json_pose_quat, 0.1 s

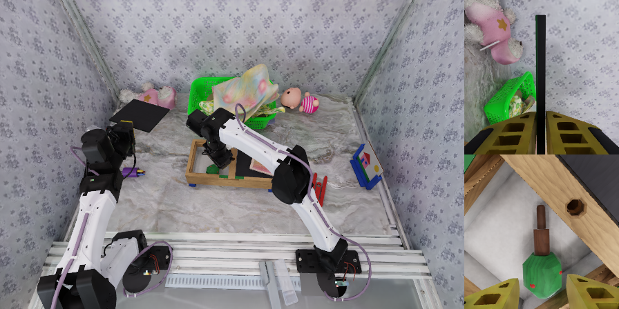R 312 59 113, 17 1 -98, -72 -68 -14, 32. L 334 332 272, 98 0 -22, 22 -14 97, 6. Camera -171 -8 869, 56 2 -83, 3 -100 -1
{"right": {"position": [0.312, 0.059, 0.113], "rotation": [0.042, -0.912, 0.401, -0.077], "gripper": 0.032}, "left": {"position": [0.334, 0.332, 0.272], "rotation": [0.410, 0.588, 0.514, 0.471], "gripper": 0.006}}

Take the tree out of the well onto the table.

{"right": {"position": [0.316, 0.061, 0.092], "rotation": [0.045, -0.910, 0.406, -0.075]}, "left": {"rotation": [0.411, 0.589, 0.513, 0.470], "gripper": 0.000}}
